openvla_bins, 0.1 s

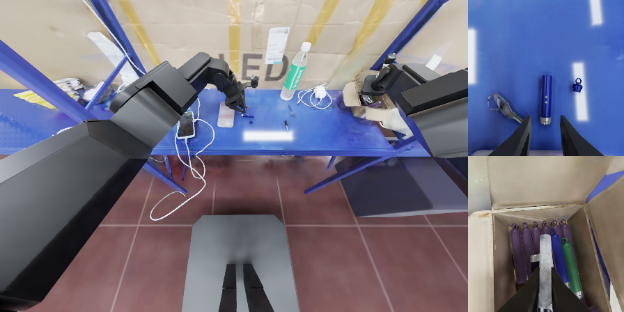R 613 -292 602, 36 -8 93, 91 25 -33, 11. L 40 -207 573, 51 44 74, -5 87 -48, 28. Base. Camera 446, 0 -49 -87

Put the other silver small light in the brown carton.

128 128 128 128 128 128 0 128 128 128 128 128 128 72 128 128 128
